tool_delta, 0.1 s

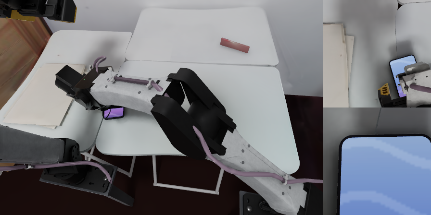R -214 530 385, -6 81 59, 100 2 9, 94. L -276 239 412, 7 87 48, 98 2 -18, 94. Camera 554, -7 84 54, 100 8 0

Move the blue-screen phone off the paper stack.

R486506509497498498500 L500500500
